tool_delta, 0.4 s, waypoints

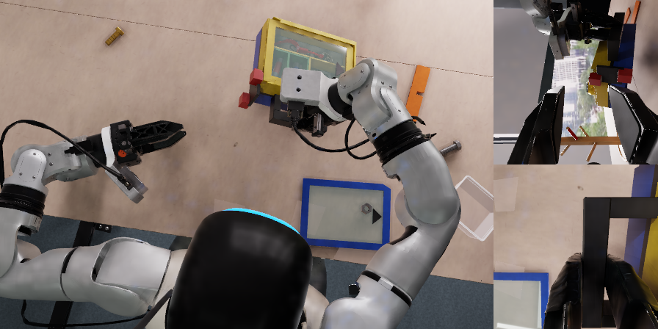R 83 819 222, -54 84 -11, 10 19 98, 16. L -104 749 189, 97 1 25, -1 100 -2, 34. Camera 920, 0 98 18, 100 0 0

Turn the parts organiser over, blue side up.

R557495480507529524484 L500500500500500500501
